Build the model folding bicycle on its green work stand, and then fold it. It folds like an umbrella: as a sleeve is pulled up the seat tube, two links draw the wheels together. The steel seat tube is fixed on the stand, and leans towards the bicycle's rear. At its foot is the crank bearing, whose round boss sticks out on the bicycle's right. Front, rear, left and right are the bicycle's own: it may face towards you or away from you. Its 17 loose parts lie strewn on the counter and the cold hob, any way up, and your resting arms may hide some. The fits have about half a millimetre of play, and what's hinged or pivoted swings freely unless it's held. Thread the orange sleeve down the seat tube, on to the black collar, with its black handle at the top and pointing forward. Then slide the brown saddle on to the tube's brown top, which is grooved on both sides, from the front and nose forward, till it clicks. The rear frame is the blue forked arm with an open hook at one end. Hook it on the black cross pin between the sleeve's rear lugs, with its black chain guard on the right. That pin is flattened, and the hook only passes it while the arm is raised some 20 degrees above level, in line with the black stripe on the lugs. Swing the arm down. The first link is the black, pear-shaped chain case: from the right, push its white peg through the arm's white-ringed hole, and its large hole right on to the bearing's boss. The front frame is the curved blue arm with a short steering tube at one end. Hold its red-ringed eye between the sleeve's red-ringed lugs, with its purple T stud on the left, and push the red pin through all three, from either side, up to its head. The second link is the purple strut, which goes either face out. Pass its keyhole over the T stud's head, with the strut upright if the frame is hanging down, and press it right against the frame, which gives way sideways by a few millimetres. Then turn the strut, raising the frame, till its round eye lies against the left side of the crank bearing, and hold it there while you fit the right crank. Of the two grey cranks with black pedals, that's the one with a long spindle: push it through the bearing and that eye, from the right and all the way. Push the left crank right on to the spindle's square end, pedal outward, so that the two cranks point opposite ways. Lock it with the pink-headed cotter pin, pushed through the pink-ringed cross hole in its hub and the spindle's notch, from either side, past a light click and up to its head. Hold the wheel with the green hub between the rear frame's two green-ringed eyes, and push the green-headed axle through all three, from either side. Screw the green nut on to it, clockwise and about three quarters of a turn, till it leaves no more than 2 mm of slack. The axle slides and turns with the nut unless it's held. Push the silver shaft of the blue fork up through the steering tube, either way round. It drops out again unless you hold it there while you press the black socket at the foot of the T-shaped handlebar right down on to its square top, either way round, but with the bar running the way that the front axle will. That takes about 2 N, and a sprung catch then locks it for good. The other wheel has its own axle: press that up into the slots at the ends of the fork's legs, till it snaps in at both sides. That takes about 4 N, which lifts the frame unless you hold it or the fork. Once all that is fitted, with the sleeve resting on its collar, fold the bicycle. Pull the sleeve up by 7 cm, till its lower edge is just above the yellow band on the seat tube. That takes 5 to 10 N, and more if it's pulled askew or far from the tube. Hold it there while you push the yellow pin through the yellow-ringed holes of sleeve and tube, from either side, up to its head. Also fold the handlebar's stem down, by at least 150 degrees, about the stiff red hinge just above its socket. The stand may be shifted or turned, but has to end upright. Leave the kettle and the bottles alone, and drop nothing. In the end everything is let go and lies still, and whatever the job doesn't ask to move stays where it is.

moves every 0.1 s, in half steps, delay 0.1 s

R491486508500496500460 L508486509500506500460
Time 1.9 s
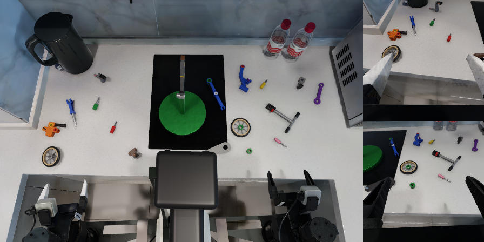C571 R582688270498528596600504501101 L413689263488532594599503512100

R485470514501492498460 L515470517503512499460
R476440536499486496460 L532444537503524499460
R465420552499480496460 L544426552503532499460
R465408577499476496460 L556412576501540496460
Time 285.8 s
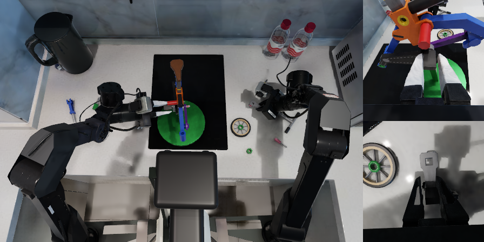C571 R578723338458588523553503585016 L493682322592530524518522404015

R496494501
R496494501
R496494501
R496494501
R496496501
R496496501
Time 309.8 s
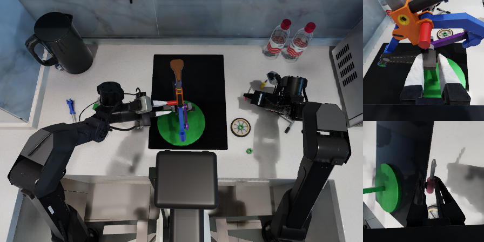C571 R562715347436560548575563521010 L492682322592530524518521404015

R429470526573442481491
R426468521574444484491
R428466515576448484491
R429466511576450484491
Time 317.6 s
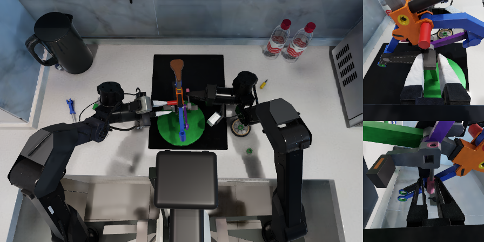C571 R507688337400499508500401483010 L492682322592530524518521404015

R498494493512504502491
R496496492
R494502494
R492506493
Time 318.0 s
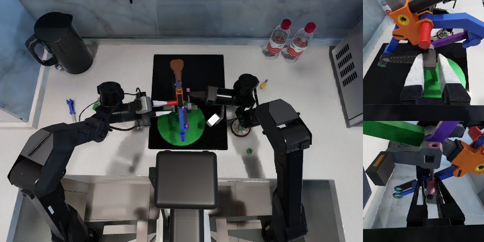C571 R507687337401497511500403476010 L492682322592530524518521404015

R495508494
R500506494
R499502491
R497498489
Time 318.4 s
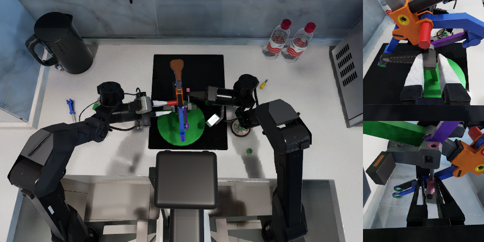C571 R507687337401497512500403475010 L492682322592530524518521404015

R495502490
R493506489
R497506484
R500504479
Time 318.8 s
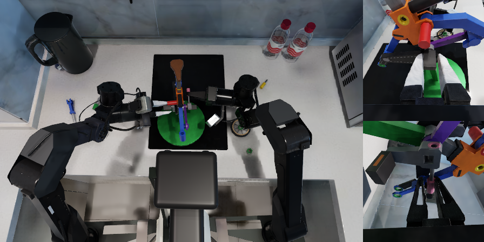C571 R507687337401497512500403475010 L492682322592530524518521404015

R498506474497494501491
R500500500500500500491
R500500500500500500491
hold
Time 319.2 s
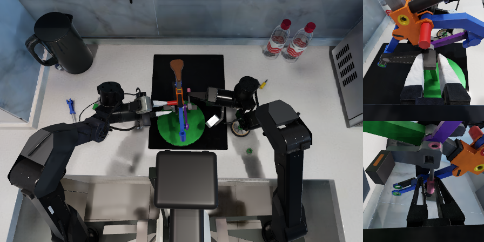C571 R507687337401497515499403474010 L492682322592530524518521404015

hold
hold
R499500496
R495502496501492498491
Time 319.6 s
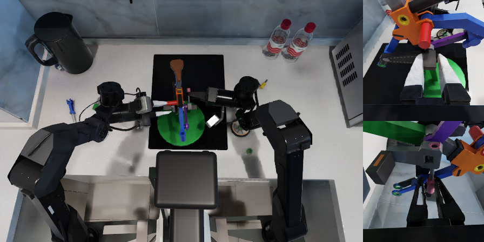C571 R507687337401497515499403474010 L492682322592530524518521404015

R492502498503486497491
R495500496501490498491
R501498496
R498498493
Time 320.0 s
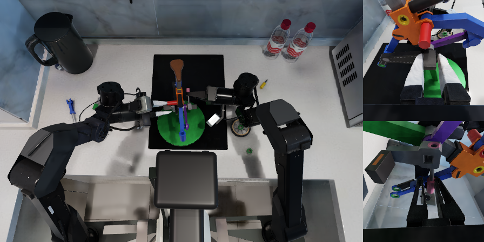C571 R507686337401498510499404472010 L492682322592530524518521404015

R490500491
R490504493
R490508493
R496506492
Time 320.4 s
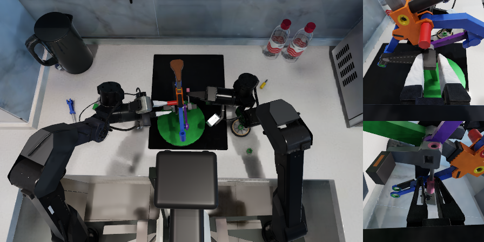C571 R507687337401498511499404472010 L492682322592530524518521404015

R501504492
R497502491
R493500487
R495504484
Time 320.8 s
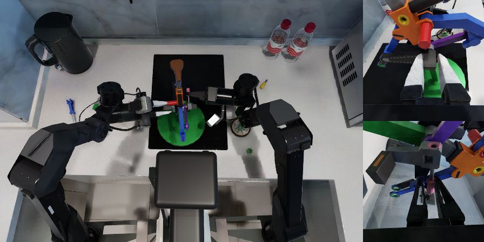C571 R507686337401498511499404471010 L492682322592530524518521404015

R497506478
R496508473497492501491
R495510469496492501491
R500500500500500500491
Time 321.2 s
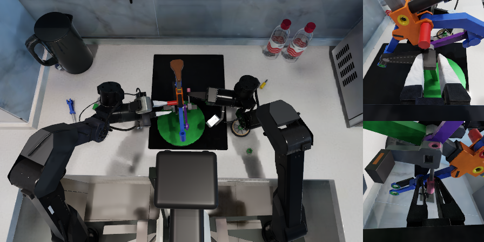C571 R507686337401497514498405469010 L492682322592530524518521404015

R500500500500500500491
hold
hold
hold
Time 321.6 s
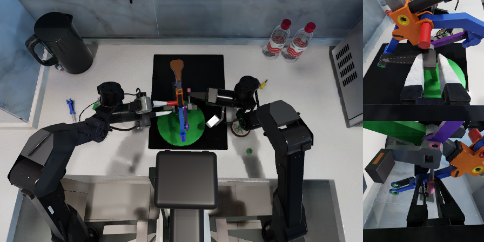C571 R507686337401497514498405469010 L492682322592530524518521404015

hold
R497500501 L500502500
R494500506 L503504499
R494496513
R496496520
R497496516
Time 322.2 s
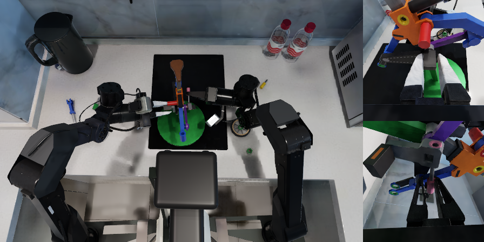C571 R507686338401497513499405470010 L492682322592530524518521404015

R499498510
R500500506
R500500506
R498500506
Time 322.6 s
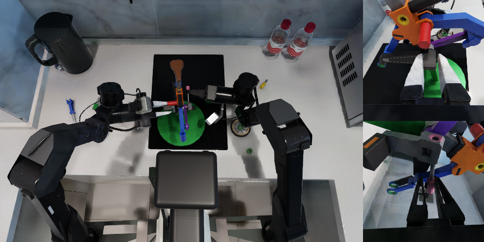C571 R506685339401497513499405469010 L492682322592530524518521404015

R499500504
R501502504
R501502504
R501500504
R499500504
R498500506
R500500506
R501502504
R501502504
R501500504
R501500504
R499500504
R498500506
R500500506
R501500504
R501500504
R501500504
R501500504
R499500504
R499500504
R501500504
R501500504
R498502506496498499492 L500498500
R496504507495494496492
R495506509491488495492
R494506511489486494491
R496504511491490495492
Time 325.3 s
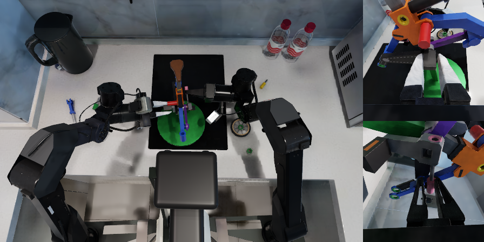C571 R505686339400500506499403474010 L492682322592530524518521404015

R499504510493496496492
R501502509
R502502507
R502502507
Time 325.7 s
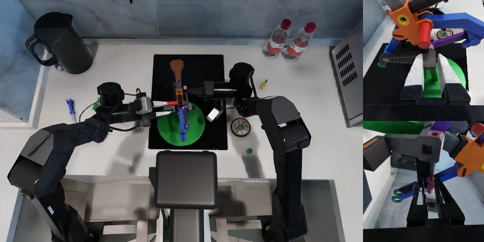C571 R504687339400502502498402478010 L492682322592530524518521404015

R503502505
R503502505
R503502505
R503502505
R503502505
R503502505
R503502505
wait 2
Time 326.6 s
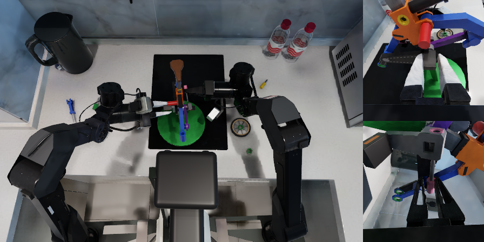C571 R505687340400502502498402478010 L492682322592530524518521404015

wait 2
R502498501
R504496501502502501491
R503498499
hold
R498500493
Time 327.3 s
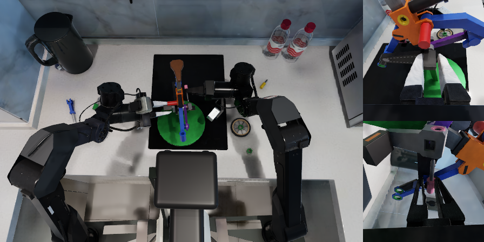C571 R505687340400502503498403477010 L492682322592530524518521404015

R499498491
R497496491
R498492493
R495494494
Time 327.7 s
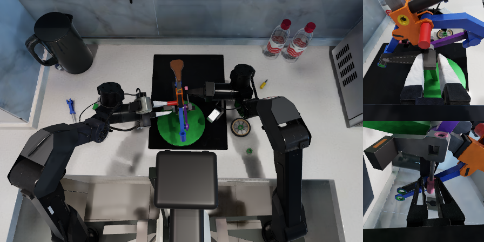C571 R505688339400502503497403478010 L492682322592530524518521404015

R495500496
R499500496
R503500497
R500496494
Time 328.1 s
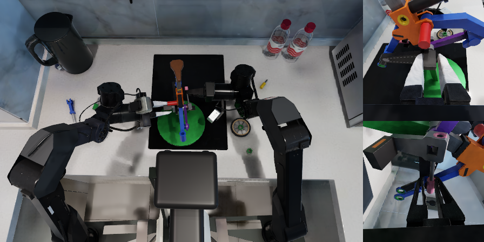C571 R506688339400502503497403477010 L492682322592530524518521404015

R496494492
R494496492
R492498491
R496502492
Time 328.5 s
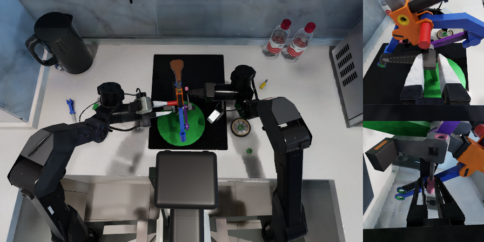C571 R506688339400502504497403477010 L492682322592530524518521404015

R496504492
R498500493
R499496491
R499496491
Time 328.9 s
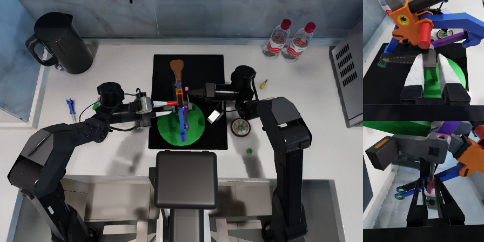C571 R506688339400502505497403476010 L492682322592530524518521404015

R499498491
R499498491
R499500491
R499500491
R497500491
R497500491
R499500491
R498496499
R496492507498500499491
R496490505
R497490503
R496494501
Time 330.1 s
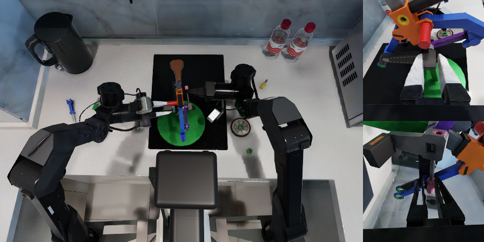C571 R506687340400503505496403478010 L492682322592530524518521404015

R496496499
R496496499
R498496499
hold
R497498497
R497498497
R496498499
R498496499
R499496497
R499496497
R497498497
R496498499
R496496499
R499496497
R499496497
R497498497
R497498497
R496498499
R498496499
R499496497
R499496497
R497498497
R497498497
R496498499
R496496499
R499496497
R497498497497498501491
R494500498
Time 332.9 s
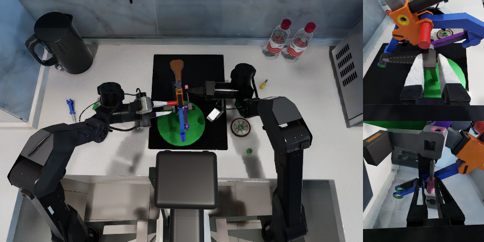C571 R506687340400503505496403478010 L492682322592530524518521404015

R494498498
R497498497
R498500493
R499500491
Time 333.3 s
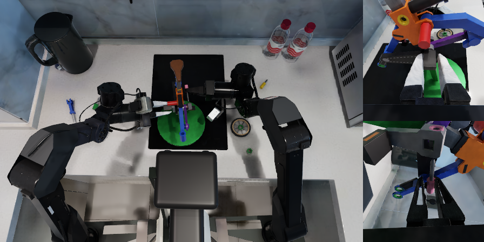C571 R506687340400503505497402478010 L492682322592530524518521404015

R502500492
R504498495
R498496493
R490494491
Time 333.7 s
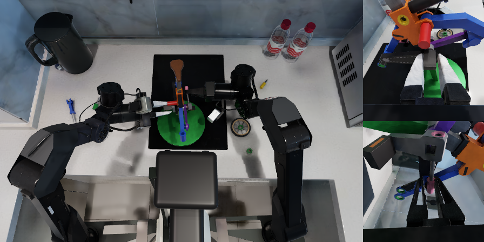C571 R506688339400503504497402479010 L492682322592530524518521404015

R490498493500498500491
R491504495
R497502495
R504498495
R500494494
R495492490
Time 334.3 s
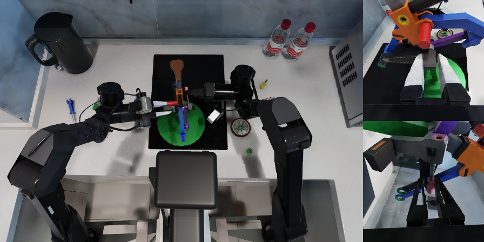C571 R505688339400503504496402479010 L492682322592530524518521404015

R491496489
R490500491
R494502492
R499504491
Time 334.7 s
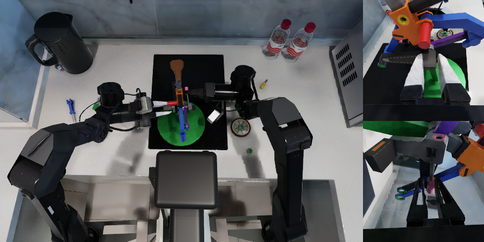C571 R506688339400503505496402479010 L492682322592530524518521404015

R497502491
R497502491
R498502493
R496502492
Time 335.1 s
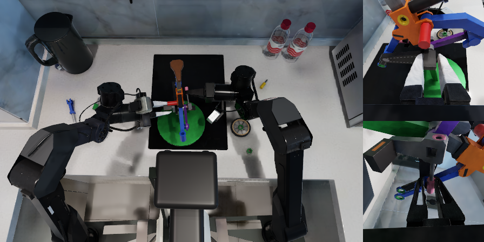C571 R506688339400503505496403478010 L492682322592530524518521404015

R497502491
R496502492
R496502492
R498502493
R498498499
R499494508500500500491
R498492508
R498492506
R497496501
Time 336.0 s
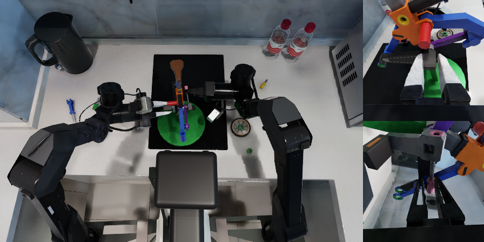C571 R505687340400503504497403478010 L492682322592530524518521404015

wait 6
R501502498
R499500496
R498498493
R504498495
R509498499
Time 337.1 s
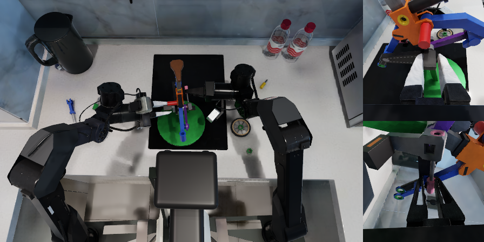C571 R505687339400503505496402479010 L492682322592530524518521404015

R501494496
R494492494
R492494493
R493500496
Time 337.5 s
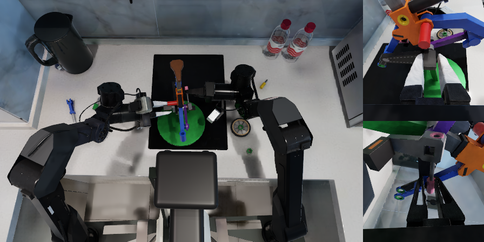C571 R505687339400503505496402479010 L492682322592530524518521404015

R494506494499498502491
R495508496
R503506497
R509502497
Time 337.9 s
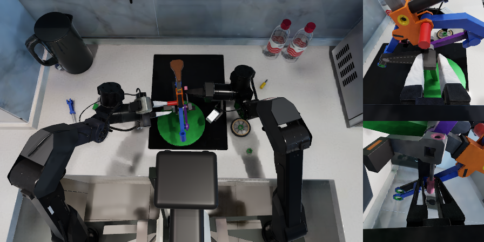C571 R505687339400502505497403478010 L492682322592530524518521404015

R506494495
R499492491
R495496490
R490502491
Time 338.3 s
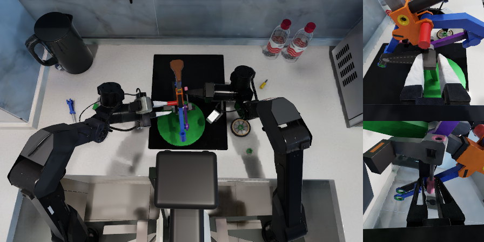C571 R505688339400502505496403478010 L492682322592530524518521404015

R496506492
R500506494
R502504494
R500504494
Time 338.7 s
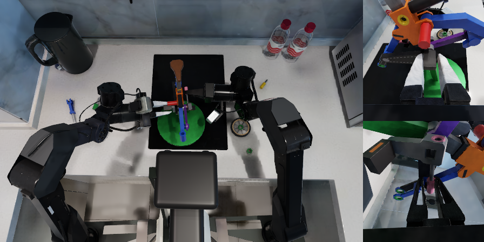C571 R505687339400502506496403477010 L492682322592530524518521404015

R501504492
R500504494
R500504494
R500504494
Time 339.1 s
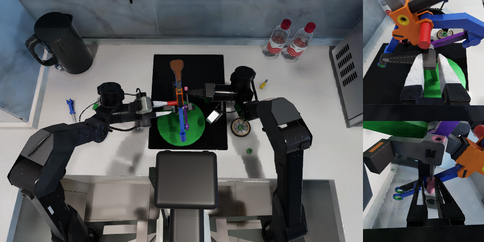C571 R505687339400502506497403476010 L492682322592530524518521404015

R500506494
R500504494
R501500503
R503496509498496499491
R501494511
R501494509
R502498507
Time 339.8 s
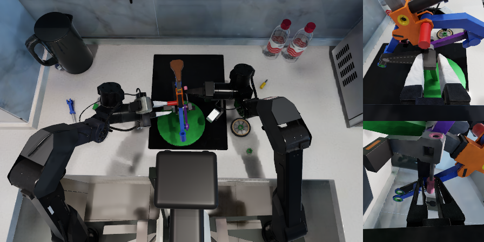C571 R505687339400502503497402478010 L492682322592530524518521404015

R503500505
R503500503
R503500503
R503500503
R503500503
R503500503
R503500503
hold
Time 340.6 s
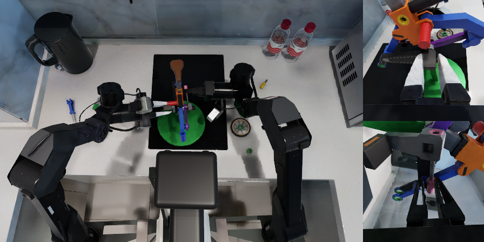C571 R505687340400502503497402478010 L492682322592530524518521404015

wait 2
R501498498
R501498496
R499496496
R498498493
R499500496
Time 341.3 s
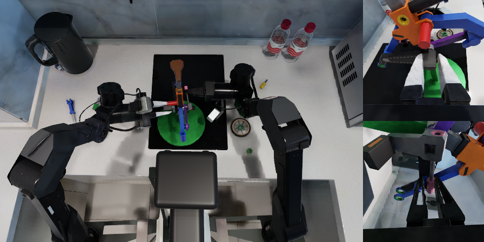C571 R505687339400503503497402479010 L492682322592530524518521404015

R501502496
R501498496
R504494495
R497492495
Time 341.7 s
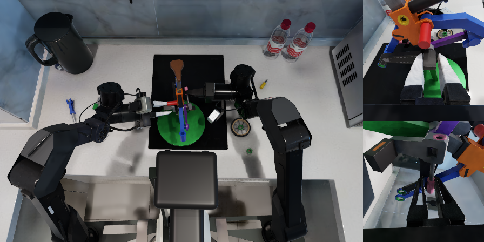C571 R505688339400503504497402479010 L492682322592530524518521404015

R492492493
R490498493
R494504494
R497502495
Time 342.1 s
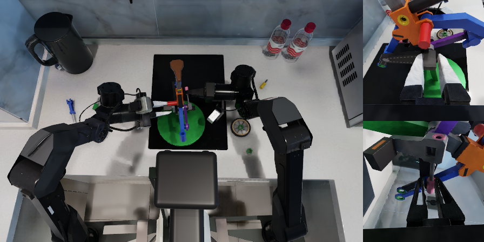C571 R506688339400503504496402478010 L492682322592530524518521404015

R504498495
R501494492
R495494490
R492498487
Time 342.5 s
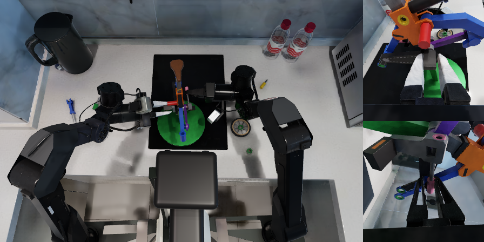C571 R506688339400503505496403478010 L492682322592530524518521404015

R493504489
R493504489
R491502489
R493500489
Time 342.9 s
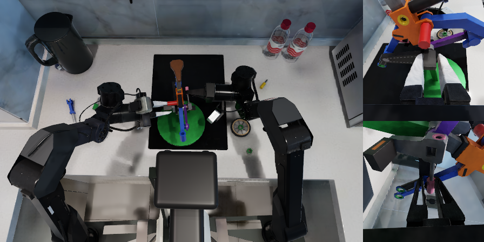C571 R506688339400503506496403477010 L492682322592530524518521404015

R493500489497494501491
R493500489497494501491
R493500489
R493502496
R493500496
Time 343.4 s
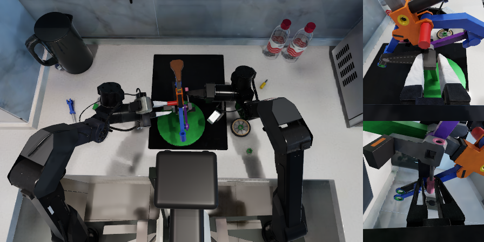C571 R506687338400502504497403477010 L492682322592530524518521404015

R494500494
R495502494
R496502499492498498491
R497504501484496497491
R499506502480496496491
R501506504482496496491
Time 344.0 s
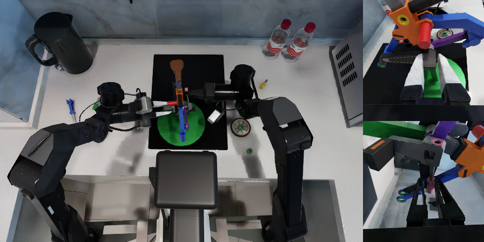C571 R505688338400504502496401484010 L492682322592530524518521404015

R501502504488498498491
hold
R500498494
R498498487
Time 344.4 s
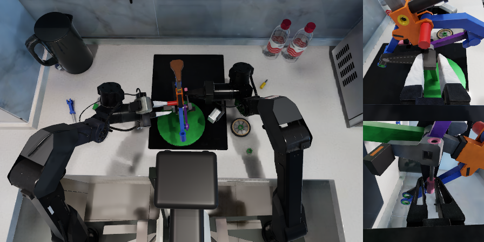C571 R505689338400505500495401490010 L492682322592530524518521404015

R498498487
R500500487
R500500485
R502500482
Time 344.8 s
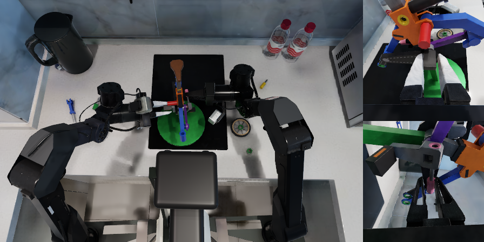C571 R506689337400505502495401490010 L492682322592530524518521404015

R501502477
R500500500500500500491
R500500500500500500491
hold
